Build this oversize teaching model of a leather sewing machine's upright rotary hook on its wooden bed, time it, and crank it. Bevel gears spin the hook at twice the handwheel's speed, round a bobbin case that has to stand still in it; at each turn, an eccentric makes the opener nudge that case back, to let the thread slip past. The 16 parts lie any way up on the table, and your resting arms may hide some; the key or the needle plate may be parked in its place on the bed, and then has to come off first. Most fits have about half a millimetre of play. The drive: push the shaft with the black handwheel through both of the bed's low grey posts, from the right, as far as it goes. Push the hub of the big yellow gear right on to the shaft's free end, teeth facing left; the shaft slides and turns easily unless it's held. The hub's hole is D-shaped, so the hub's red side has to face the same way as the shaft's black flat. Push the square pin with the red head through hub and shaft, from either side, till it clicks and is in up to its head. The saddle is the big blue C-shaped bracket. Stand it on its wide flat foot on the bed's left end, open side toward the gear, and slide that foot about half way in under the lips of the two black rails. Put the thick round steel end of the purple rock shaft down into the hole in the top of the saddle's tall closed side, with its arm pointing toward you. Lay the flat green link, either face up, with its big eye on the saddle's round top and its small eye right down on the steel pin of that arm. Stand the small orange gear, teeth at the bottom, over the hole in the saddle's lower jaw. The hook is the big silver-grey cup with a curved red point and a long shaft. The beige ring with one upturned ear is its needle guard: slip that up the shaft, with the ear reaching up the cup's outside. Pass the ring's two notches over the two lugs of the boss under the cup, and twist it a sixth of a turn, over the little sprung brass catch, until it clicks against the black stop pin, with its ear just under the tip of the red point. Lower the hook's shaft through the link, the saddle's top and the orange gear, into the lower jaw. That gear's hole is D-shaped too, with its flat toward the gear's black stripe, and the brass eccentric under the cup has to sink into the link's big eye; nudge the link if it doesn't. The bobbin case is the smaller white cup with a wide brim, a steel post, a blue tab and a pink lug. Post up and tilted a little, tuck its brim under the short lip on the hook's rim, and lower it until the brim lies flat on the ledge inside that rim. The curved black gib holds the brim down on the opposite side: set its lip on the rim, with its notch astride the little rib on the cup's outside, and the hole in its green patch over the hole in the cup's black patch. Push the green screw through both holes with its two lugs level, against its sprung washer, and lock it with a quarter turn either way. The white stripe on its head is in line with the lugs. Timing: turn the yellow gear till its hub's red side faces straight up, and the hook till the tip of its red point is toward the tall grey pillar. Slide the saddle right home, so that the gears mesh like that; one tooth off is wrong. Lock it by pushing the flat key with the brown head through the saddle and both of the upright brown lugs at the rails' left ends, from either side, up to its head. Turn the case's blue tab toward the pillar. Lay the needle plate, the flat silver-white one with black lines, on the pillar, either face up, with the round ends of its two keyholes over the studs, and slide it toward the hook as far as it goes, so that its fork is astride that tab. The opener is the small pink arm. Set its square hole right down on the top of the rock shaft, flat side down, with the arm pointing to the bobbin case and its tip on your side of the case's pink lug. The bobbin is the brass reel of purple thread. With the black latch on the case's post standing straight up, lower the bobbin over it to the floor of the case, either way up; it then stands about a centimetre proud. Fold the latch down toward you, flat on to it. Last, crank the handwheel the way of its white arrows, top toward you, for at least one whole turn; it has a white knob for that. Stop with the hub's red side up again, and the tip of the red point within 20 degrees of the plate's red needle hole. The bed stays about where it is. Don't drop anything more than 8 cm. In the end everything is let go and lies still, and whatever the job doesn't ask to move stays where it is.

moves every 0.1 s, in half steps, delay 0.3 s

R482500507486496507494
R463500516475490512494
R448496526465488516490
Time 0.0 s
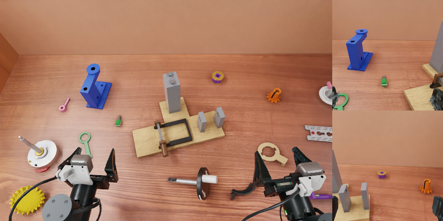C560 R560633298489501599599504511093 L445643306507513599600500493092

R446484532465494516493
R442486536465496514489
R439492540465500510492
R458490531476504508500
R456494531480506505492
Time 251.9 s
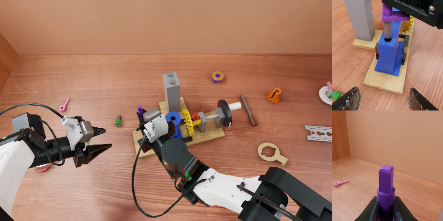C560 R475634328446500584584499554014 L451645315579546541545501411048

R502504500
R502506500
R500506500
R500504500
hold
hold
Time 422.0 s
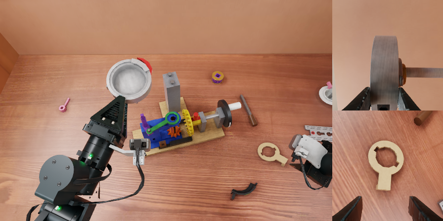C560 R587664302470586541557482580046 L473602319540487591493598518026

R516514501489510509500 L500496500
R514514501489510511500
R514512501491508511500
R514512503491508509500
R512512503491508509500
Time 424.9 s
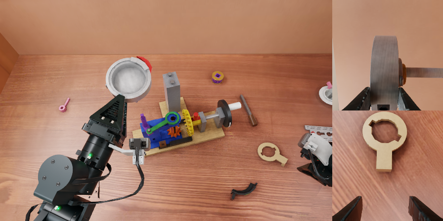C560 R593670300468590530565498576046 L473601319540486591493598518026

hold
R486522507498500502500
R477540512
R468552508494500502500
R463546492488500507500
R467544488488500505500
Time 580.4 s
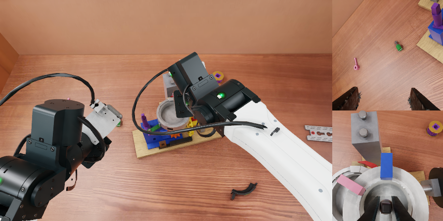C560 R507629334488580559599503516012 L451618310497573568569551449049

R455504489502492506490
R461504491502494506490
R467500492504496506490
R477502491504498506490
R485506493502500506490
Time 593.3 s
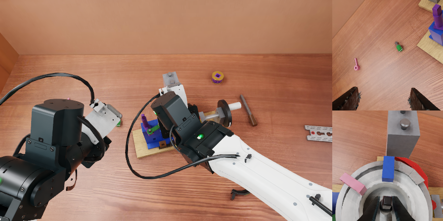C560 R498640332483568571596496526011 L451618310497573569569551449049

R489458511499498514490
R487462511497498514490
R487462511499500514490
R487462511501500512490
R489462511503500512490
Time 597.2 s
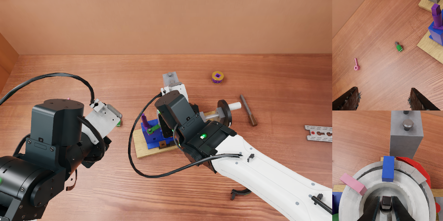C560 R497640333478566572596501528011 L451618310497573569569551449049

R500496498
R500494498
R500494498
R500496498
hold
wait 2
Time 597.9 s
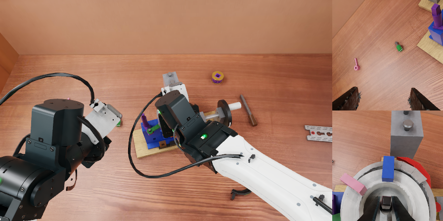C560 R497639332478566572596502528011 L451618310497573569569551449049

R498498500496500502490
R498500502
R498498506
R499496510498502502490
R499496512
R499496514
R499496514
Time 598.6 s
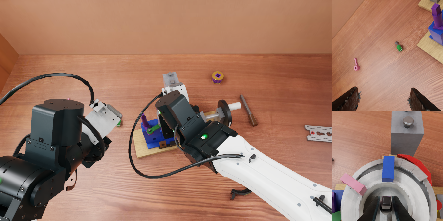C560 R498640332478566571596503527011 L451618310497573569569551449049

R499498516500502500490
R499498516
R499498516
R499498516
R499498514
R497498512
R497500508
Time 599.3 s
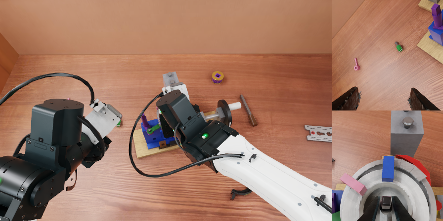C560 R498640332477566571596504527011 L451618310497573569569551449049

R497500508
R497500508
R497500508
R497500508
R495500508
R495500508
R497500508
R497500508
R497500508
R497500508
R497500508
R496500506
R498500504
hold
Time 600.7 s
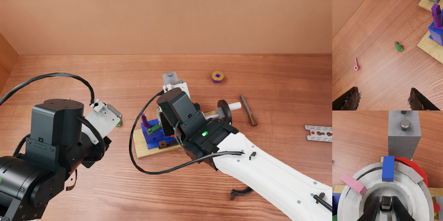C560 R498640333478567571596503527011 L451618310497573569569551449049

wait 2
R496502498506498500490
R494504496512498497490
R496508494516498495490
R502510494520500493490
R503508492514500495490
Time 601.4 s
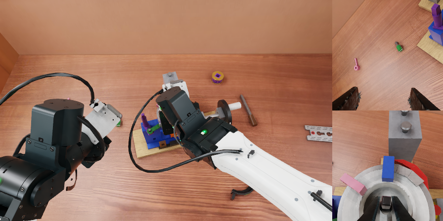C560 R497640334477566572596504527011 L451618310497573569569551449049

R501506492508498495490
R499504492
R499504492
R499504492
R499504492
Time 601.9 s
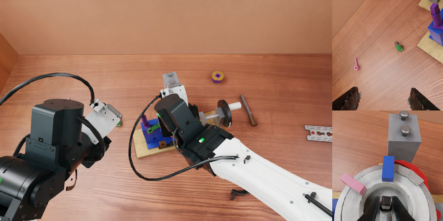C560 R497640334480561577597499526011 L451618310497573569569551449049

R499504492
R499504492
R497504492502498500490
R497504490500498500490
R497502492
R497502492
R497502492
R497502492
R497502492
R497502492
R500500496
R502500502500500500490
R502500502
R502498502500500500514
R502498502500500500514
R502498502500500500511
hold
R500506498
R500506496
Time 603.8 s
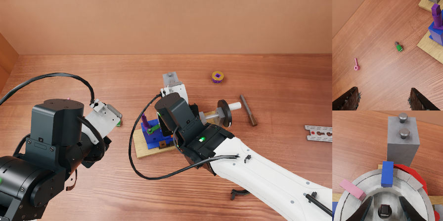C560 R498639335480560577597499526024 L452618310497573569569551449049

R500506496
R500506498
R500506498
R500506496
R500506496
R500506498
R500506498
R500504498
R500506498
R500504496
R500506498
R500506498
R500506496
R500506496
R500504498
R500506498
R500506498
R500506496
R500506496
R500506498
R500506498
R500506496
R500506496
R500506498
R500506498
R501500488
R501494478
R509478457
R518458443
R540450437502506502500
R562462438500514500500
R569490449496516496500
R575504451491518493500
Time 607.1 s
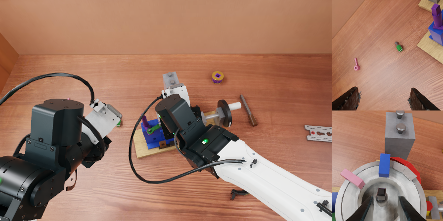C560 R500634330481561577597498526024 L452618310497573569569551449049

R581508451489518493500
R589502450492520495500
R566500466496516498500
R566502466496518498500 L526512494494504496500
R573510459492518497500 L549524487490510495500
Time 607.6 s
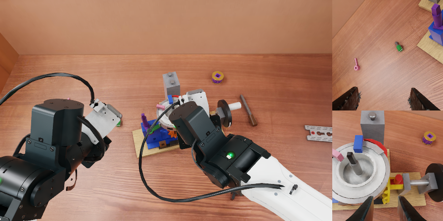C560 R514631321491566575598494517024 L452618310497573569569551449049

R589510452490520495500 L569534481485512493500
R566504464494516498500 L551528485488508495500
R564504464494516498500 L549532483488506495500
R573512459490516499500 L555536478486506495500
R587510452490520499500 L567544476482508495500
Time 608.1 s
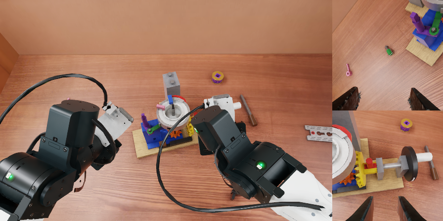C560 R527629315500569573599492507024 L460621309504576565566547441049

R562508462494514500500 L545538481484502499500
R556510462494512500500 L543538481484502499495
R565518458490514499500 L551538479486504499495
R579518449488516499500 L563542476484508499500
R553514460492510503500 L545532481486504499500
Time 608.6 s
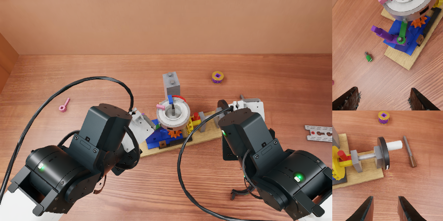C560 R542627309510572569599491495024 L473627305511582557563539432046

R551514460490510503500 L545532481486502499500
R559520456486510501500 L557532478486506497500
R573518451486512501500 L571536475484508497500
R548514463492504503500 L553524482488504497500
R546516461490504503500 L555518484490504497500
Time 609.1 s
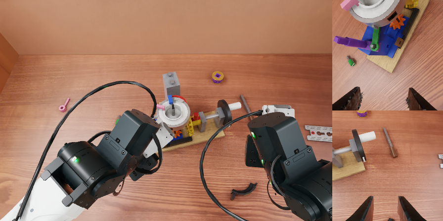C560 R555626303517574564598491484024 L482633302513586549559533426045

R553522456486504501500 L565514486490506495500
R567522449486508503500 L577522481486508495500
R540518463490502503500 L557516486490506495500
R538520463490500503500 L559516484490506495494
R545520459490502505500 L567516482488506497494
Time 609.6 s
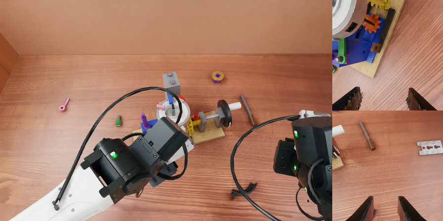C560 R570624296524576560596492472024 L493640298514591540554527420045

R561518454488504505500 L581524479486508499500
R534518466490496505500 L559518482488506499500
R530514468492494505500 L559518480488506497500
R538510467494496506500 L567516480488506497500
R553506460494502506500 L579526477486508499500
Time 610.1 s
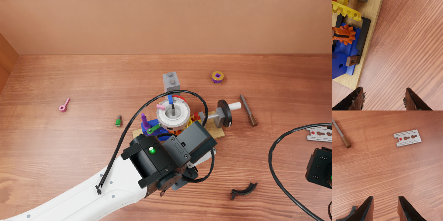C560 R584623289530578555592492461024 L504646295514594531549520415040

R528502476498494506500 L559522480488506501500
R527496482500492506500 L557520478488506501500
R537496480500494506500 L565520478488506501500
R552496472500500506500 L576528473486508503500
R529498486500494506500 L552526474488506505500
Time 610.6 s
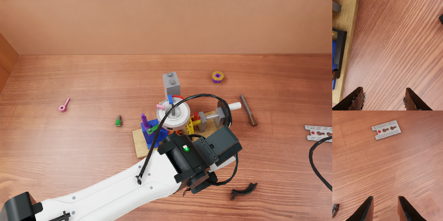C560 R595623282533580550588492454024 L515651293514596524545515412040

R529496488502492506500 L552524474486506505495
R541494481504496506500 L560522474486506505495
R556492474506502506500 L576530473486508505500
R533496488504496506500 L554526472488506505500
R531496490506496504500 L552526472488506507500
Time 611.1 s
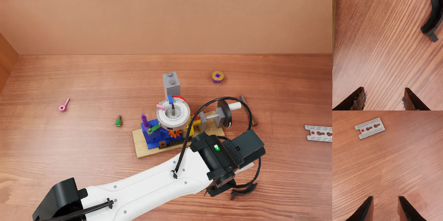C560 R609622275536582545583494445024 L527656290512598516540510409035

R541492485508500503500 L558524474488506507500
R551490481508504503500 L570530473488508507500
R539490489508500501500 L554530472488506507500
R516496503508494501500 L544526473488504507500
R499496510508492499500 L541520477490504505500
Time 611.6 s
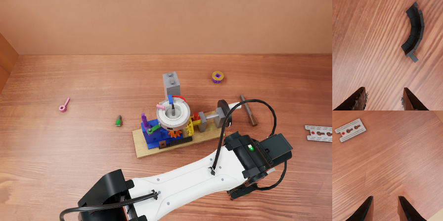C560 R621621268538582542578496438024 L540661287508599509535505406035

R495490512508492497500 L541518479492504503500
R495492512506494498500 L533520478492504505500
R495492510506494498500 L527518478494502506500
R495494510506494500500 L525516480494502504500
R495494510506494500500 L523516480494502504500
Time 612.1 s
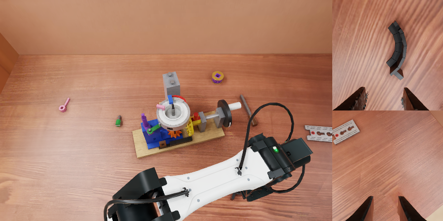C560 R624622267536583543578498438024 L547665285505600504532502405035

R495494510506494500500 L521516481494502504500
R493496511506494500500 L521516483496502504500
R493496511506494500500 L519516481
R493496511506494500500 L511514483
R493496511506496500500 L507510484
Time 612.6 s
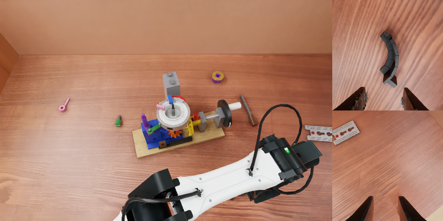C560 R624621267536583543579498438024 L551667284503600502531501405035

R493496511506496500500 L503508486
R495498508504496500500 L503510486
R495498508 L503510486
R494498506 L503510486
R494498506 L503510486
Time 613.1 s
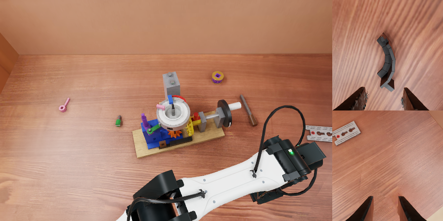C560 R624621268536583544579498439024 L552667283503600502531501405035

R495498508 L503510486
R495498508 L503510486
R494498506 L503510486
R494498506 L503510486
R495498508 L503510486
R494498506 L503510486
R494498506 L503510486
R495498508 L503510488
R495498508 L501506492
R494498506 L502502496
R494498506
R495498508
R495498508 L500504496
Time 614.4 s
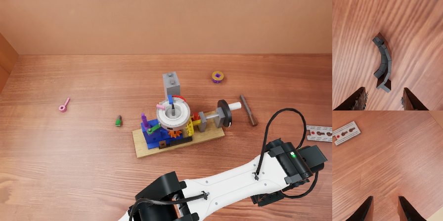C560 R624621268536583544579498439024 L552668282502600501531501405035

R494498506 L500504496
R494498506 L500504496
R494498506 L500504496
R494498506 L500504498
R495498508 L500504498
R495498508
R494498506
R494498506
R495498508
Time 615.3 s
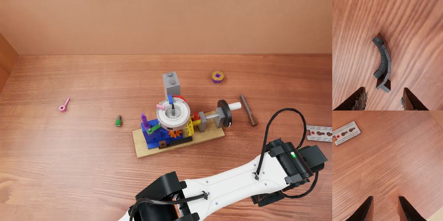C560 R624621268536583544579498439024 L552668282502600501531500405035

R495498508 L502524496498500500500
R494498506 L502542494
R494498506 L495556492496500504500
R495498508 L485550491495500508500
R494498506 L487546493496500506500
R494498506 L490542495
R495498508 L488542495
R495498508 L486538495496500506500
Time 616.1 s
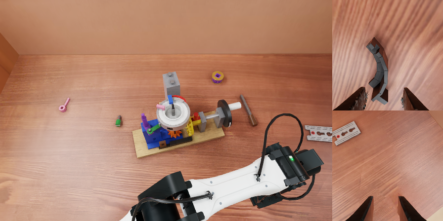C560 R624621268536583544579498439024 L554675281502600500531499405035

R494498506 L488534495
R494498506 L488532495
R494498506 L488532497
R495498508 L488532497
R495498508 L488532497
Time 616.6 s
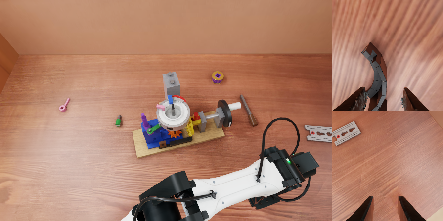C560 R624621268536583544579498439024 L554679281502600499531499405035

R494498506 L486528497
R494498506 L486522497
R494498506 L486518497
R495498508 L488518497
R495498508 L488518497
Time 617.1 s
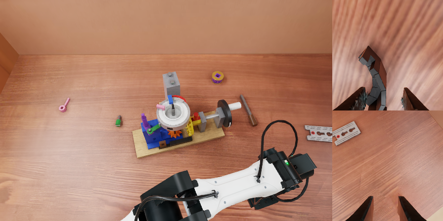C560 R624621268536583544579498439024 L554681281502600499531498405035

R494498506 L488518497
R494498506 L488518497
R495498508 L488518497
R494498506 L488518497
R494498506 L488518497
R495498508 L490512497
R495498508 L492510499
R494498506 L492510499
R494498506 L492510499
R495498508 L492510497
